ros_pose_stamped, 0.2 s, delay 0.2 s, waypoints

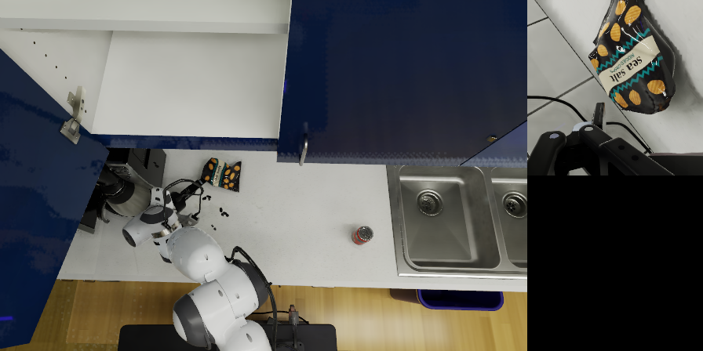R 684 233 83, 68 -50 -53, -18 59 -79, 82. Camera 276 -12 1327, 34 0 -94, -1 -100 0
pose: {position: {x: 0.6844, y: 0.2328, z: 0.0831}, orientation: {x: -0.239, y: 0.842, z: -0.382, w: 0.297}}
gripper: {position: 0.0817}

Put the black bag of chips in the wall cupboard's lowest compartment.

pose: {position: {x: 0.6991, y: 0.2164, z: 0.0501}, orientation: {x: -0.236, y: 0.842, z: -0.385, w: 0.297}}
gripper: {position: 0.0820}
